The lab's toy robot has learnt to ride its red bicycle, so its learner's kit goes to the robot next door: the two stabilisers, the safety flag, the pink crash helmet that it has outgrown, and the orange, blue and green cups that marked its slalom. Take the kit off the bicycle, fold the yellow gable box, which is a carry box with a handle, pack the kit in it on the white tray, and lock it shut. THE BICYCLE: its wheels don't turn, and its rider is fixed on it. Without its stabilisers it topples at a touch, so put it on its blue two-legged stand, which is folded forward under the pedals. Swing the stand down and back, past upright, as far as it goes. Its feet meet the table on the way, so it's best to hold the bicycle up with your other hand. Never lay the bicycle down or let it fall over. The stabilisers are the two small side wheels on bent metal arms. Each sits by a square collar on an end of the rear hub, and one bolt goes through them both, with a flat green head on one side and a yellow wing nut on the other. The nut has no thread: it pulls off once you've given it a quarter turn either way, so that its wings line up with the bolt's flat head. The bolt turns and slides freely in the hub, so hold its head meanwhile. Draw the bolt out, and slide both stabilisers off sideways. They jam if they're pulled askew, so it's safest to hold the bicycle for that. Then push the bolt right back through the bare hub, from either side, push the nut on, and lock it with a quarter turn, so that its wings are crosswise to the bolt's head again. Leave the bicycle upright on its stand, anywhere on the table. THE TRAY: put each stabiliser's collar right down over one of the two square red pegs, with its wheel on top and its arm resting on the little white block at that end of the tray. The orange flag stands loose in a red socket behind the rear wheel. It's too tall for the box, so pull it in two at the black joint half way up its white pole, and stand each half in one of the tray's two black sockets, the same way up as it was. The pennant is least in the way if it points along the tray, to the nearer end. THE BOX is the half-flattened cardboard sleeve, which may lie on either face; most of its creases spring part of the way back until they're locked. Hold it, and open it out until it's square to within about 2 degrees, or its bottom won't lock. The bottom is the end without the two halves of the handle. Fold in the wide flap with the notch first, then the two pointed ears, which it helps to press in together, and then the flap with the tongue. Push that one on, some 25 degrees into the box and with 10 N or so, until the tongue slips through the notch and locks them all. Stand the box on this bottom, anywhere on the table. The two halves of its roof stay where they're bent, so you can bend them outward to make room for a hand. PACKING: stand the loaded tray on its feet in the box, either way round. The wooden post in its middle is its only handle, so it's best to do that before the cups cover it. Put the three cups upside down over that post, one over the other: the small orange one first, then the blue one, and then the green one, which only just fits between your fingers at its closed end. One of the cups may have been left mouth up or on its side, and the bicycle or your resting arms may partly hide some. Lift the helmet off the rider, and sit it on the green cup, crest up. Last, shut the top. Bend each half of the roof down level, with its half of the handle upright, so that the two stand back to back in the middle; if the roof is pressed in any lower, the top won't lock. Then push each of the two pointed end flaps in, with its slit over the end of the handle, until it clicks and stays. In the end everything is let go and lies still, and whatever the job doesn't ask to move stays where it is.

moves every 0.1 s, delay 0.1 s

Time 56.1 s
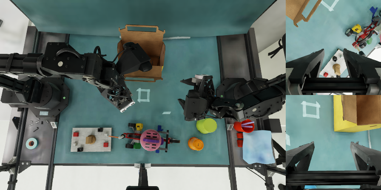C577 R536642284450576542506454589065 L481624277514599499554492416033

R516499482490501497500 L513491468502515495500
R516499480489502496500 L514490468502515493500
R513498481490502497500 L513490471502513494500
R510495479490501497500 L512489467503514493500
R509494477489501496500 L513488466503515493500
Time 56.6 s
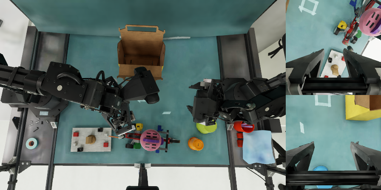C577 R544643278456583534507465594065 L485622262520598498534491406033

R508494478489501497500 L511488469503514493500
R507493476489500496500 L513493468503515493500
R508493473488499496500 L516496467503516492500
R506493475490499496500 L515498472502513493500
R506493474489498496500 L518504475502513493500
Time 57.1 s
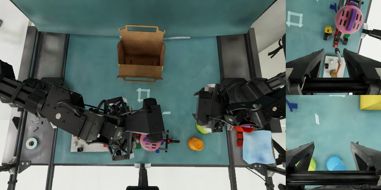C577 R548642269463590522507480598065 L490622247528596497511494401033

R506492474489497496500 L522510478503513493500
R505492476490497497500 L521511482503511494500
R503493479492497498500 L518511487502509496500
R502493482493497499500 L516510493501507496500
R501493484494497500500 L516509498501505497500
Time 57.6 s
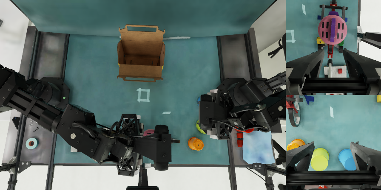C577 R550640262467594510505491599065 L497629240532595495494497400033

R500494486495497500500 L513507499500504497500
R499494487495497500500 L511506500500503498500
R499494489496497500500 L509502501500503498500
R498494490496498501500 L508502502
R498494490496498501500 L508501503500501498500
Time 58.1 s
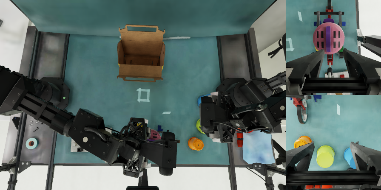C577 R551640259469595505503496600065 L500634238532594495488498401033

R499494490496498501500 L509500503500501497500
R499494490496498501500 L509499503500502497500
R498494491497498501500 L507499504
R498494493498498501500 L505497505
R498495494 L504495506
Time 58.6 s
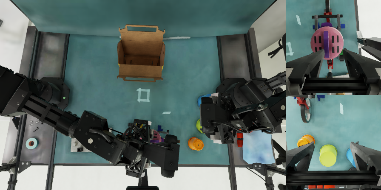C577 R551639258469595503503498600065 L502636237534594494485499401033

R498495494 L503495506
R498495494 L503495506
R498496494 L503494505
R499497496 L502495505
R499498497 L501496503
R499499498 L501495501
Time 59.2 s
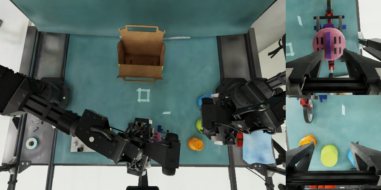C577 R551638257468595501502499600065 L503636238534594494486499401033

L500495500
L500496501
L500496501
L500497500
L500497500
L500497500
L500497500
L500498500
hold
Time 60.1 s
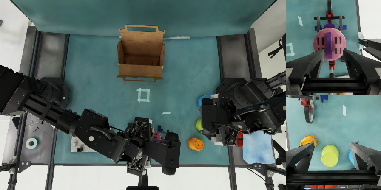C577 R551638257468595501502499600065 L503635238534594494486499401033

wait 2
L501501505500498500500
L501503509500497500500
L501502508
L499505505
L502517502
L505527499
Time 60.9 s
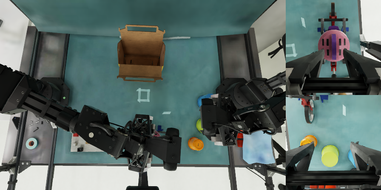C577 R551638257468595501502499600065 L504635240536593494488499401033

L504526499
L503523500501499503500
L501523500501499504500
L500521501501499504500
L500519500501499504500
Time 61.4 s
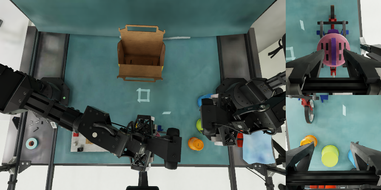C577 R551638257468595501502499600065 L506637240538592494488498401033

L499517501501499504500
L499517500501499504500
L499516500501500503467
L499516500501500503467
L499513500501500503480
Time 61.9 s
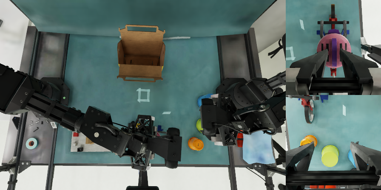C577 R551638257468595501502499600065 L506639240537593494488498401008

L499510500501500502493
L499509500501500502493
L499509500501500502492
L499503500
L499498500
L499485500
L500472500
L501475499
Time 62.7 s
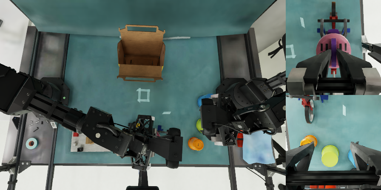C577 R551638257468595501502499600065 L506636241534594495489499401008

L501486499
L501494499
L501496498
L501495498
L501497499
